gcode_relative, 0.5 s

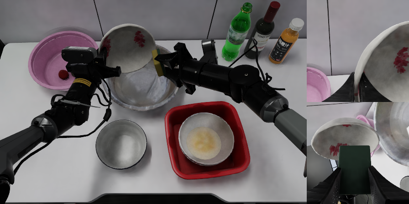R 405 -5 266, 50 77 -39, -31 -26 -91, 34. L 463 163 240, 95 -19 -24, -17 -98 10, 4. Camera 2 1 846, 45 3 -89, 2 -100 -2

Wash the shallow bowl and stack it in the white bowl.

T1 G91 G1 X0.7 Y0.8 Z-1.0 A0.1 B-0.2 C0.1 S0.0
T2 G91 G1 X-5.6 Y-17.9 Z1.4 A-1.0 B1.5 C-2.2 S0.0
